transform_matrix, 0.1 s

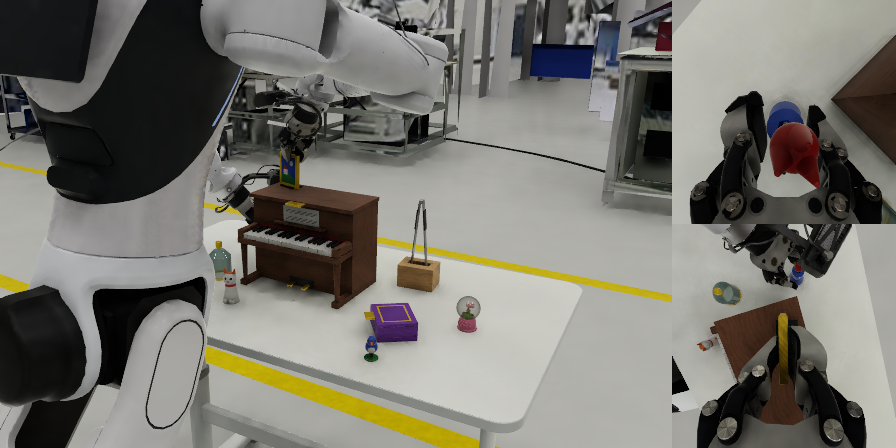R 477 88 266, 14 48 -87, 96 -27 0, 8. L 534 186 58, 46 -45 -76, -70 -72 0, 39. Camera -658 -730 565, 81 50 -31, 52 -85 0
right matrix: 0.234 0.962 0.138 0.477 0.833 -0.272 0.482 0.088 0.502 0.002 -0.865 0.266; gripper: 0.008
left matrix: 0.548 -0.698 0.461 0.534 -0.531 -0.716 -0.453 0.186 0.646 0.004 -0.763 0.058; gripper: 0.039

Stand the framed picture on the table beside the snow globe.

right matrix: 0.236 0.962 0.137 0.477 0.833 -0.273 0.481 0.087 0.500 0.001 -0.866 0.269; gripper: 0.000
left matrix: 0.550 -0.696 0.462 0.531 -0.530 -0.718 -0.450 0.189 0.645 0.003 -0.764 0.062; gripper: 0.040
